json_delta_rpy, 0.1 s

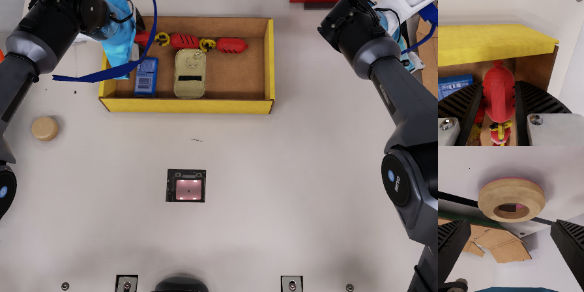R 512 -350 196, 36 -61 -71, 86 50 0, 95. L 510 127 194, 37 -15 -92, 93 4 36, 28. Camera 122 -29 834, 27 1 -96, 0 -100 -1

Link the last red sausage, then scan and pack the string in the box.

{"right": {"grip": 1.00}, "left": {"grip": 0.00}}
